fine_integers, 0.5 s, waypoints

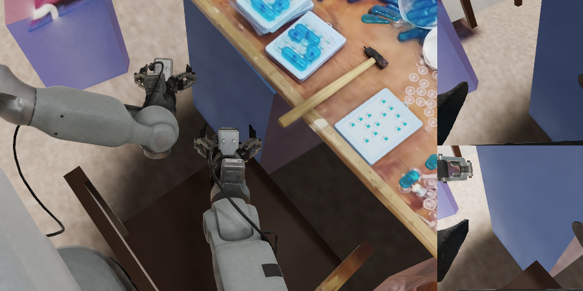R 476 171 -199, 54 69 -48, 79 -62 1, 99. L 475 424 -263, 50 68 -53, 80 -60 0, 100. Camera 171 -198 777, 24 32 -92, 80 -60 0
47589,17128,-19927,-21340,-10443,-12715,9921,47537,42393,-26282,-21676,-10853,-11936,10018

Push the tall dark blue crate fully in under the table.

47364,17126,-19974,-21347,-10464,-12669,10040,47537,42224,-26261,-21710,-10872,-11934,10001
